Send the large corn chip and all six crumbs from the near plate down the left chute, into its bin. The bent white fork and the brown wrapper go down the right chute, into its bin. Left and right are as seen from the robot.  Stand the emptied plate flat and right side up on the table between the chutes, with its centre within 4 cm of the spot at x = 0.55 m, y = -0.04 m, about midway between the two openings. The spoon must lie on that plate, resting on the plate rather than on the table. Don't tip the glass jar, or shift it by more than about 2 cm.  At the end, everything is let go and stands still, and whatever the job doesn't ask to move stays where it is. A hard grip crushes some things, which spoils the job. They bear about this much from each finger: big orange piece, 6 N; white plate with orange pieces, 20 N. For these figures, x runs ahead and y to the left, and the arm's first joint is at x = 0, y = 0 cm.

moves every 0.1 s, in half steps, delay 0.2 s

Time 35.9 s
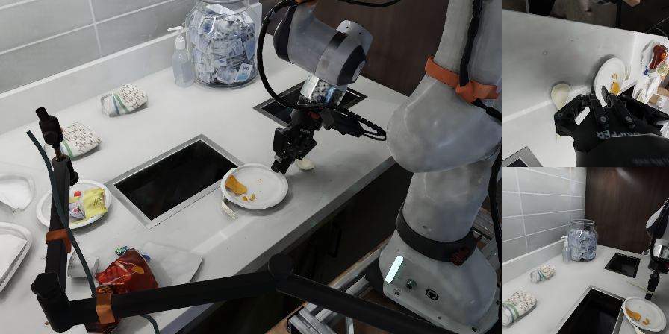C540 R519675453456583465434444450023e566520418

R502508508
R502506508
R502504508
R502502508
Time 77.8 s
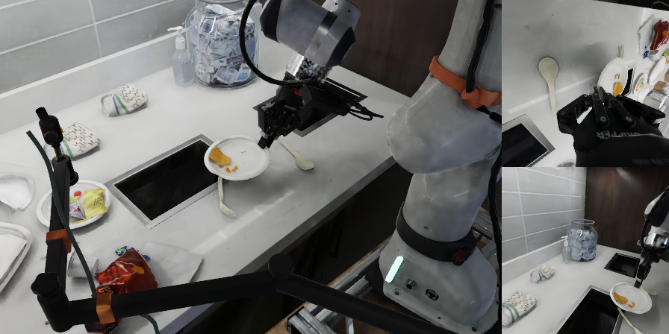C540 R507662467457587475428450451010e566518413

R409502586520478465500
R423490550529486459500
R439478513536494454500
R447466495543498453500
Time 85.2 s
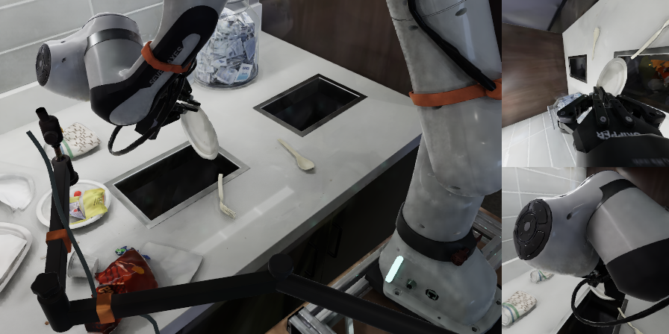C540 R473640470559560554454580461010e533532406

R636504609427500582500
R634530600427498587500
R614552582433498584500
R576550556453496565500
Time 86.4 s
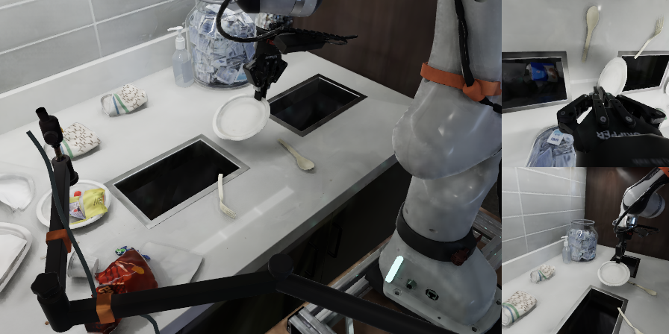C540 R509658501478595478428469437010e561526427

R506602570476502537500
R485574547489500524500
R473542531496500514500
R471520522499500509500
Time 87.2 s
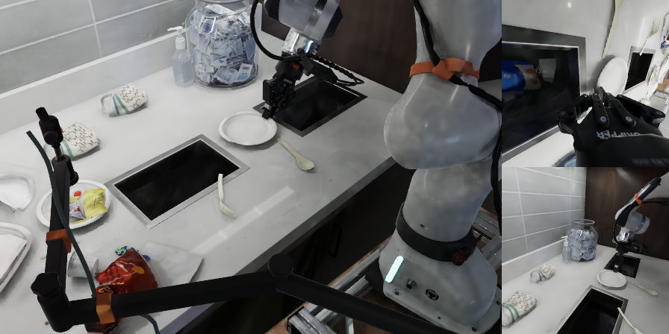C540 R513676510459583462438444445010e562542448

R498506515500504504500
R500506516500504504500
R501508514
R503506511
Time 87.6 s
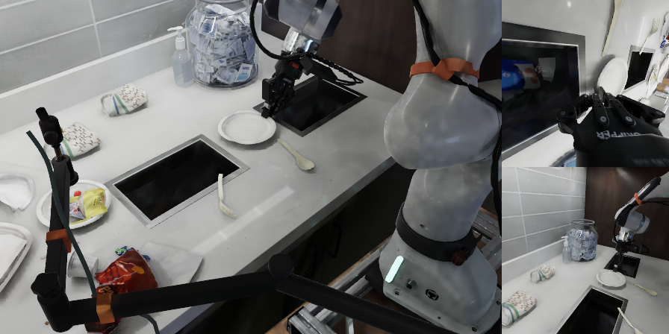C540 R512676510458583462438444445010e562542448

R503504506
R502502504
hold
hold
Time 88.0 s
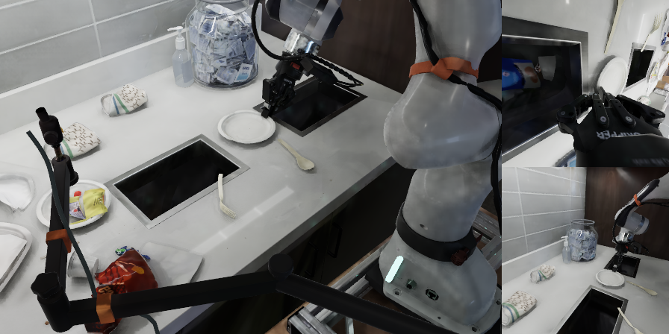C540 R513677512457582462439443446010e562543449

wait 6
R499498497500500500509
R499498497500500500509
R499498497500500500507
hold
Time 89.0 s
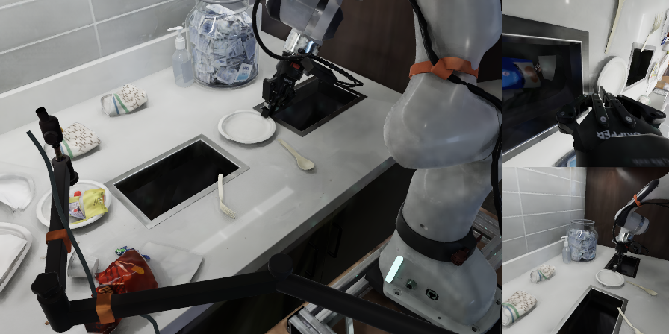C540 R513677512457582462439442446019e562543449

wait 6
R503490502
R509482505
R522452499
R534422490
R520416445504510489511
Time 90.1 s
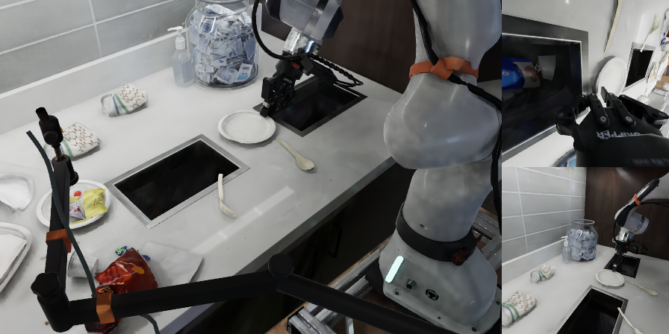C540 R513675512457582462439442446019e563541448

R504420401509520480511
R475446359512530468509
R452472336516538461500
R439488326520542458500
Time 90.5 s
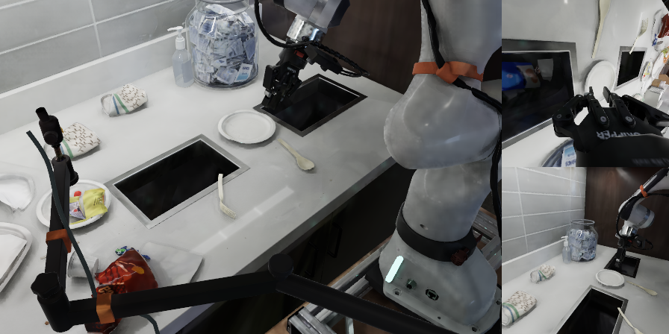C540 R513665505458584466434446449030e563533438

R438494328521544456500
R446496334522546457500
R451494345522546457500
R455492358523544460500
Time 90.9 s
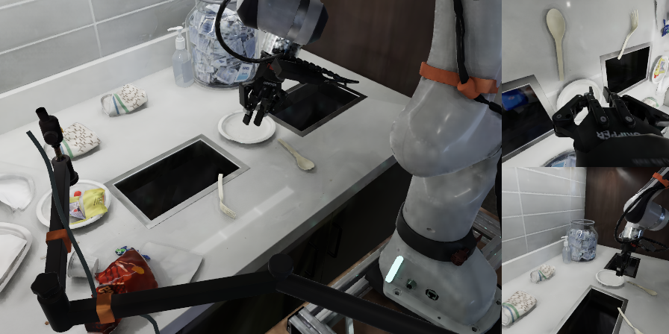C540 R500665480471593478415465460030e560522420

R471490402519534472500
R469490413519532474500
R481492445515524481500
R473494438516526480500
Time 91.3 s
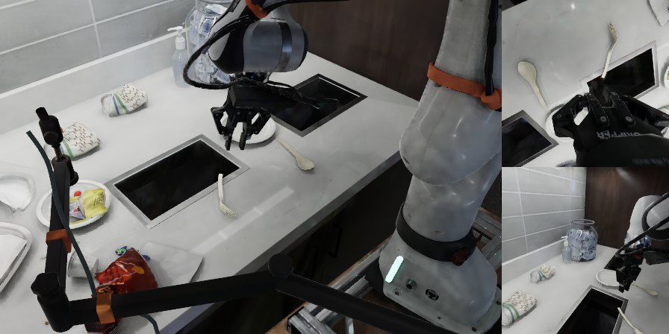C540 R492665459486598489405483474030e559518408

R461496424517528478500
R461496431515524481500
R465496441512520486500
R481496468508512493500
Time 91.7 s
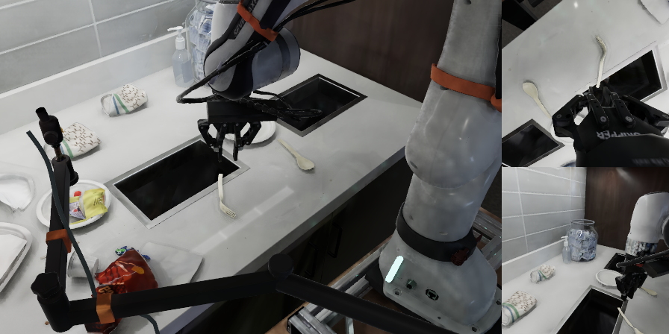C540 R488665449496600496401496485030e559517404

R495496493506508494500
R502494504505504496500
R501494505
R501494505
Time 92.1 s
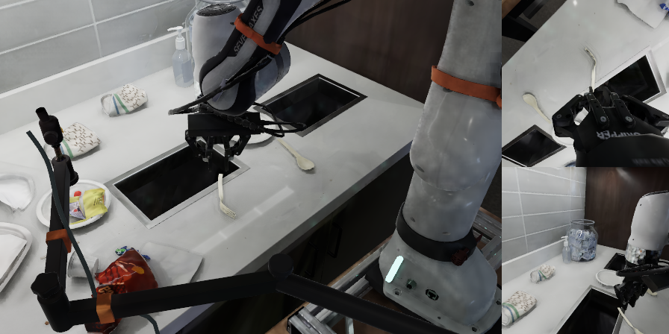C540 R485665444499600498401499490030e558517403

R500494507
R500494504
R500494504
R498496503
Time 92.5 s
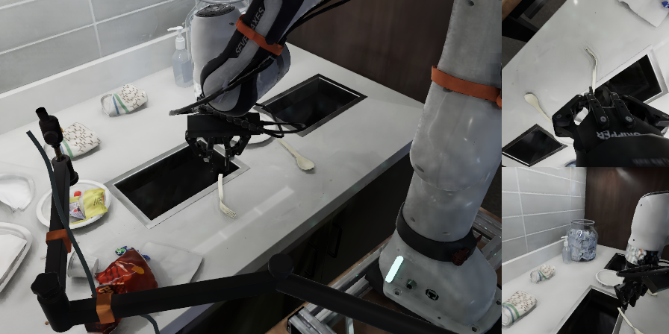C540 R486665444500600500400500490030e558517403

R498498503
hold
hold
hold
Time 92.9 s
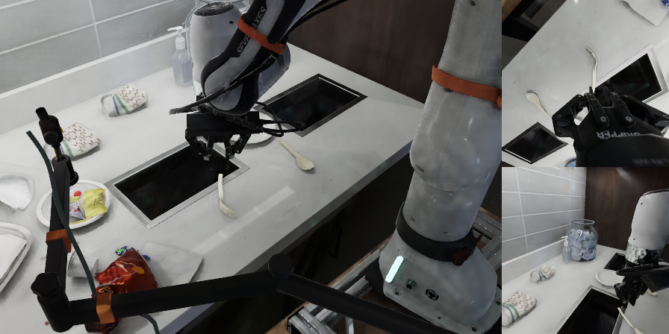C540 R486664445500600500400500490030e558517403

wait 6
R501516482
R504530465
R507554444500498500500
R510576432
R504580445
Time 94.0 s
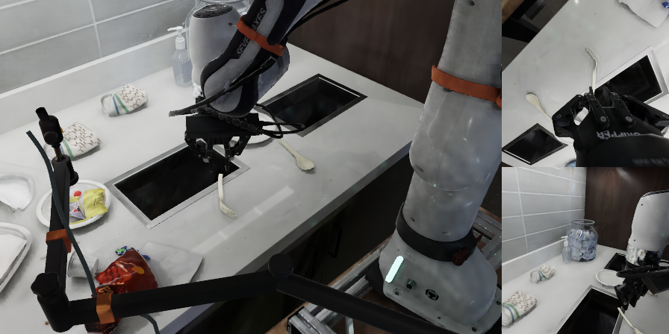C540 R486666442501600500401501490030e557518403

R503578463
R498560483
R496544495
R496526500
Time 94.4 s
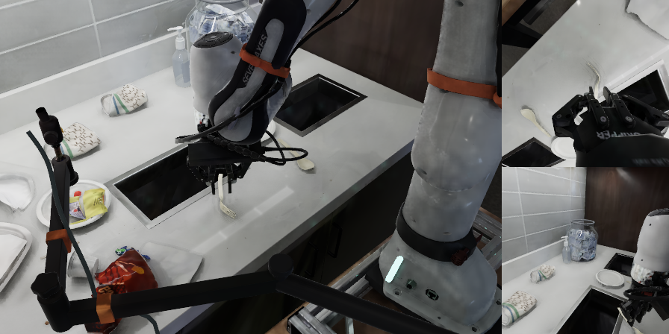C540 R487676435502600499401502489030e552520405

R494514503
R493508505
R493506505503500506500
R493506505
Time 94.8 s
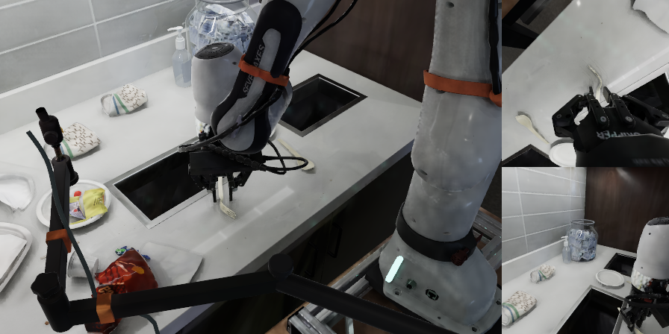C540 R488678434502600499401502489030e550521407

R494506503
R497506501
R501506498
R502504497
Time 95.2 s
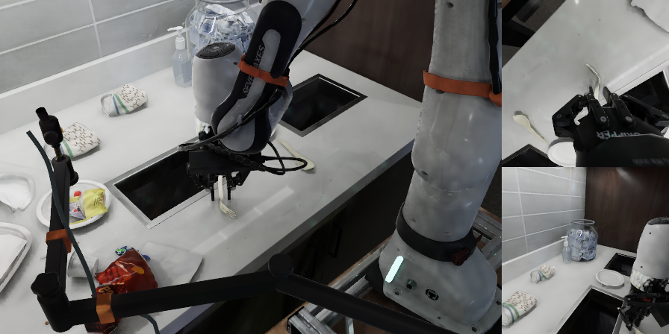C540 R487679435500600500401500489030e549522407

R504502498
hold
hold
hold
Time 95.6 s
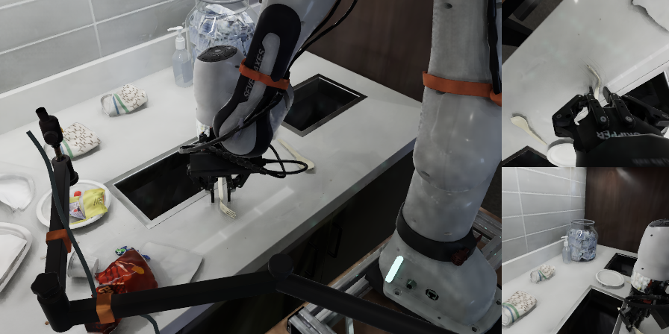C540 R487679435499600500401499489030e548522407

hold
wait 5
R500496500500500500470
R500496500500500500470
R500496500500500500473
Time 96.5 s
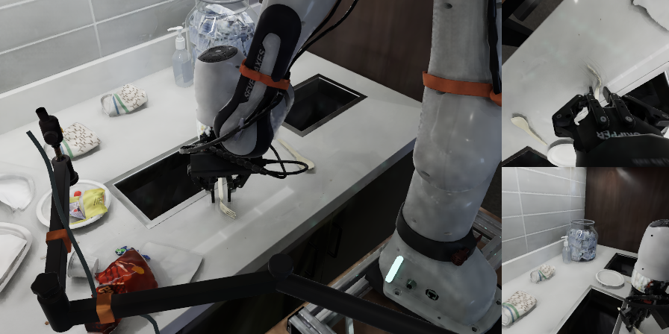C540 R487679435499600500401499489027e548522407

R500496500500500500483
R500496500500500500493
R500496500500500500493
R501498498498500499493
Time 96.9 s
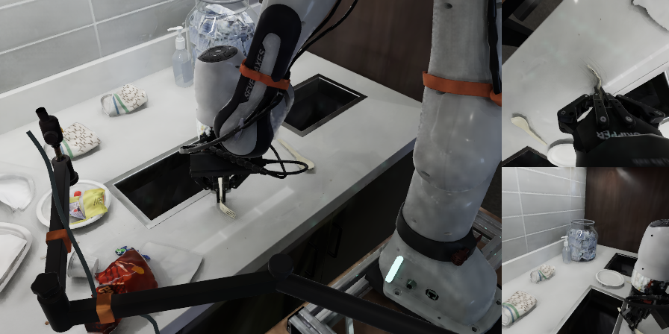C540 R487679435499600500401499489008e549522407

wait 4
R504486500
R505472503
R511442520
R518416533500502500493
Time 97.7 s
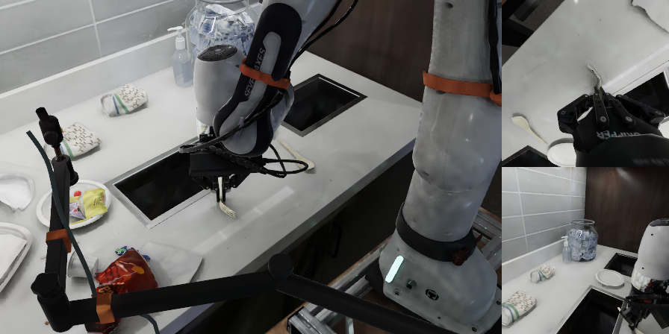C540 R487678435500600500401500489008e551521406

R543424578500510500493
R564442613500518500493
R584470643499522502493
R593492655499526502493
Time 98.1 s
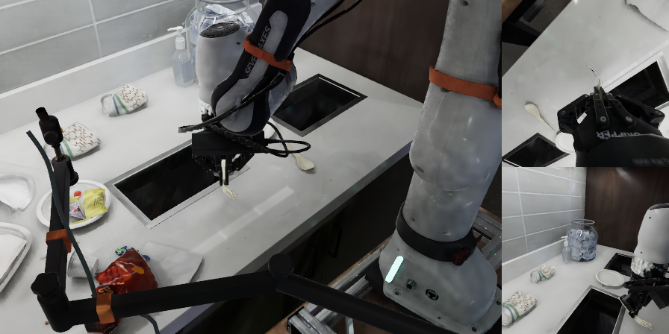C540 R491668444500600501400500494008e557518404

R591504659497526501493
R582506658497526501493
R574508660497526501493
R569514665496526500493
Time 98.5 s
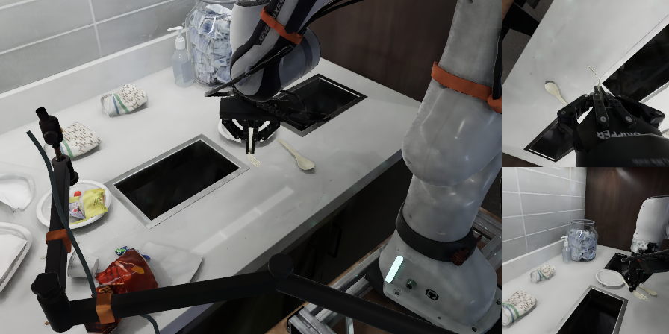C540 R506665467500600502400499509008e563517408

R569518669496526500493
R569522672496526500493
R570524675497526498493
R572524676497524498493
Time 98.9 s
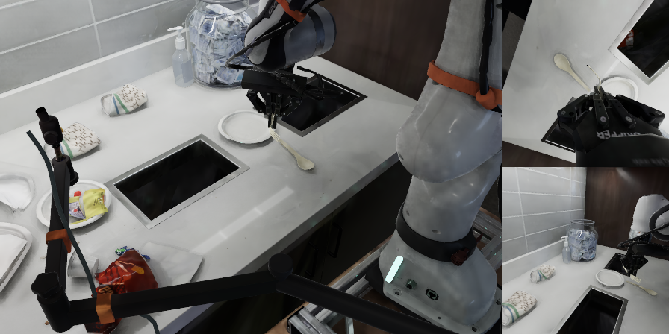C540 R519664490499600502403499524008e563519415

R571532677497524498493
R570540679497522501493
R561562662497516501493
R553584644497508501493
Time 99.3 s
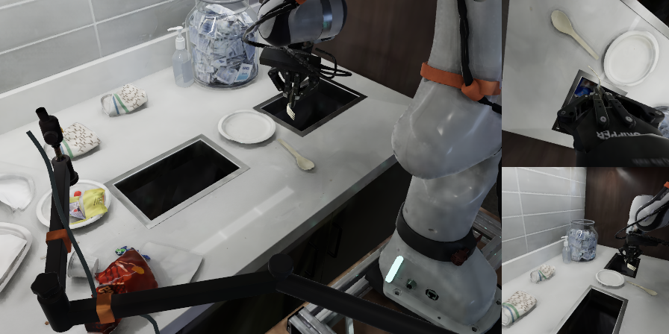C540 R532664513500600502408499538008e562525426

R533584607
R518578580
R502556552
R492536534
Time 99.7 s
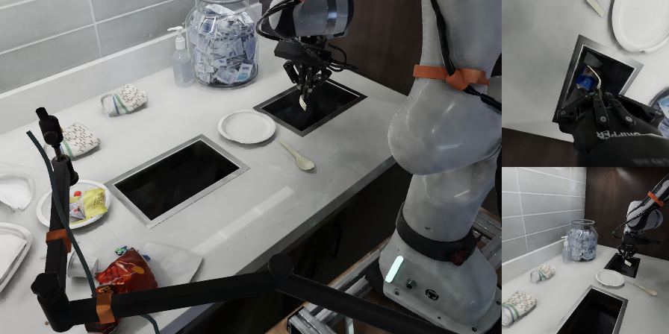C540 R541672529500600501410499543008e561532437

R490522525
R491514520
R493514517
R492514514
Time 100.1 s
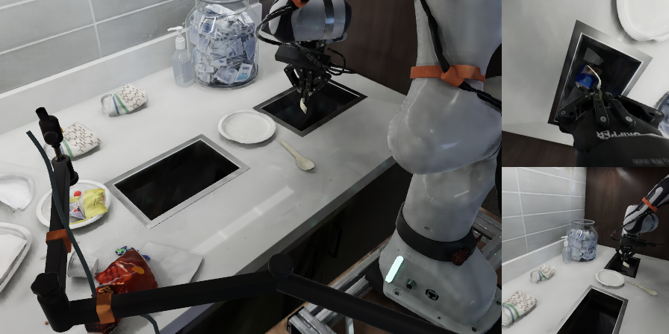C540 R540675531500600501409500543008e559536441

R496516511
R497514510
R499510506
R501502503
